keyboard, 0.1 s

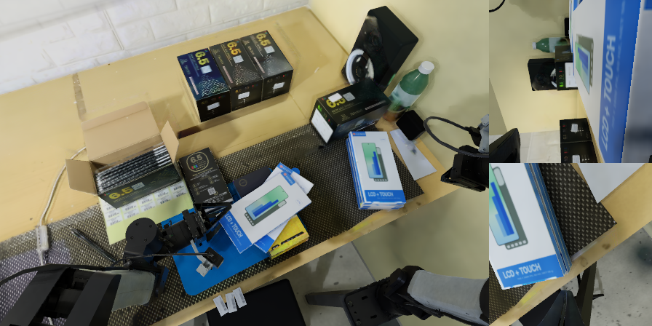R 444 544 237, -12 96 24, 93 20 -31, 0. L -46 614 177, 87 8 48, -8 100 -3, 69. Camera 701, 0 90 45, 100 0 0

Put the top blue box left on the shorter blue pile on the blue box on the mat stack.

L> a7 r3 s1 i1 z13
